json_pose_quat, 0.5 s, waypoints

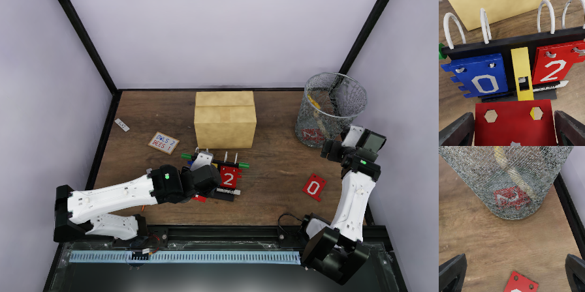R 274 -409 213, 73 -10 -68, -21 -98 -7, 82. L 158 66 210, 56 -22 -80, -33 -94 3, 63. Camera -172 3 959, 52 1 -86, 0 -100 -1
{"right": {"position": [0.274, -0.409, 0.213], "rotation": [0.008, 0.910, -0.111, 0.400], "gripper": 0.082}, "left": {"position": [0.158, 0.066, 0.210], "rotation": [0.066, 0.936, -0.153, 0.310], "gripper": 0.063}}

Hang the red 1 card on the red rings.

{"right": {"position": [0.254, -0.405, 0.148], "rotation": [0.037, 0.918, -0.204, 0.337]}, "left": {"position": [0.165, 0.010, 0.212], "rotation": [0.031, 0.936, -0.110, 0.334], "gripper": 0.022}}
